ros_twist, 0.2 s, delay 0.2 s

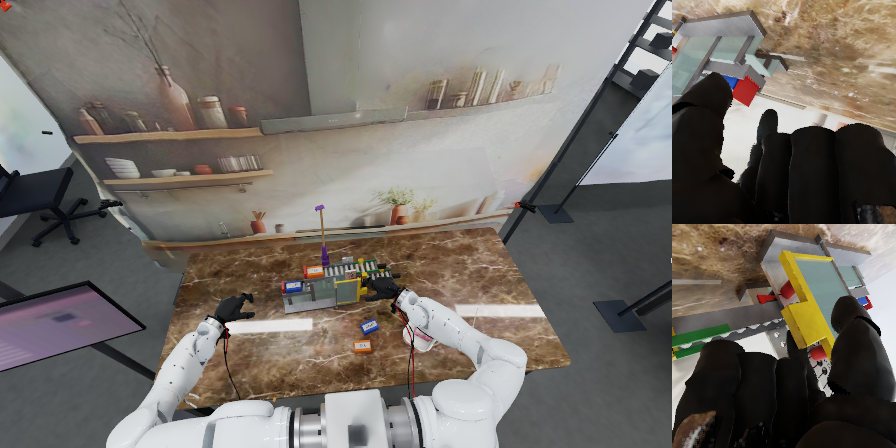R 503 -113 125, -7 93 -37, -100 -8 -1, 39, tips 1 -116 211, 11 -170 196, -24 -127 100, -12 -129 91, 9 -120 82. L 462 348 144, 15 -80 -58, 98 19 0, 39, tips -31 118 205, -18 163 198, -28 125 101, -16 122 93, 2 118 86. Camera -85 28 1237, 66 -3 -75, -7 -100 -2

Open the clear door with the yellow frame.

right_twist: {linear: {x: -0.122, y: 0.007, z: -0.004}, angular: {x: 0.07, y: -0.06, z: 0.02}}
right_gripper: {position: 0.043}
right_thumb: {thumb_x: 0.000, thumb_y: 0.000, thumb_z: 0.000}
right_index: {index_x: 0.000, index_y: 0.000, index_z: 0.000}
right_middle: {middle_x: 0.000, middle_y: 0.000, middle_z: 0.000}
right_ring: {ring_x: 0.000, ring_y: 0.000, ring_z: 0.000}
right_little: {little_x: 0.000, little_y: 0.000, little_z: 0.000}
left_twist: {linear: {x: 0.000, y: 0.000, z: 0.000}, angular: {x: 0.00, y: 0.00, z: 0.00}}
left_gripper: {position: 0.042}
left_thumb: {thumb_x: 0.000, thumb_y: 0.000, thumb_z: 0.000}
left_index: {index_x: 0.000, index_y: 0.000, index_z: 0.000}
left_middle: {middle_x: 0.000, middle_y: 0.000, middle_z: 0.000}
left_ring: {ring_x: 0.000, ring_y: 0.000, ring_z: 0.000}
left_little: {little_x: 0.000, little_y: 0.000, little_z: 0.000}
